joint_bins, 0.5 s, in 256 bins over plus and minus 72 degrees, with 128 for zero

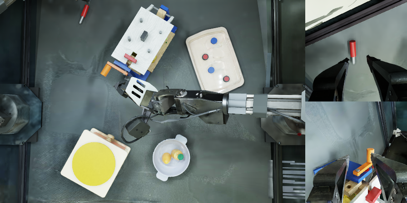R joints -5 13 15 -36 14 -35, 71 81 136, 19 74 -65, 36 56 74, 36. L joints 56 22 -2 0 68 -15, 368 218 81, 2 -2 -100, -34 -94 1, 29. Camera -7 -7 856, 6 0 -100, 0 -100 0

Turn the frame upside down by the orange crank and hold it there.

131 139 115 119 148 138 147 127 128 128 129 128 127 120
